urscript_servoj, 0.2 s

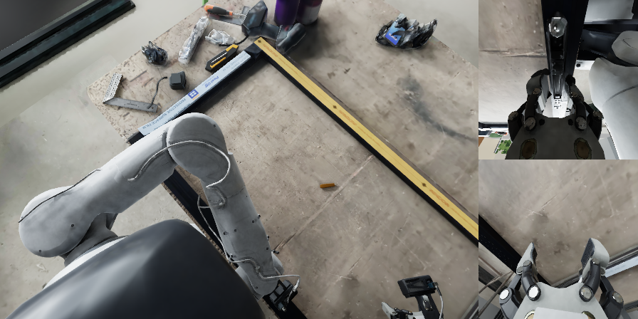R joints 14 -8 -8 -93 -3 -44 65, 420 -408 140, 21 32 -92, 83 -56 0, 90. L joints -19 -97 21 -106 -12 18 -63, 193 -80 69, 0 -1 -100, -100 0 0, 28. Camera 207 -10 945, 21 22 -95, 73 -68 0
servoj([0.2480, -0.1382, -0.1423, -1.6197, -0.0592, -0.7625, 1.1380]) # right
rq_move(63) # right
servoj([-0.3348, -1.6971, 0.3682, -1.8555, -0.2162, 0.3109, -1.0935]) # left
rq_move(195) # left

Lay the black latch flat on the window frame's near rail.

servoj([-0.3076, -1.7029, 0.3811, -1.8622, -0.1829, 0.3221, -1.0887]) # left
rq_move(255) # left
